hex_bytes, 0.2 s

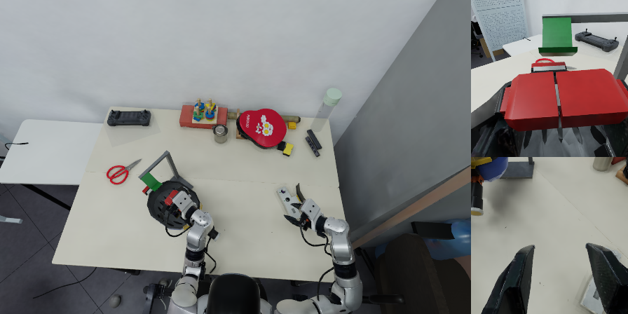R 208 838 262, -70 50 50, 58 1 81, 45. L -226 863 323, -78 14 61, 62 4 78, 53. Camera 1061, 2 87 49, 100 -2 0

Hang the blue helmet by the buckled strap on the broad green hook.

8008008008008008007157FE7F080A81D7FD80D593
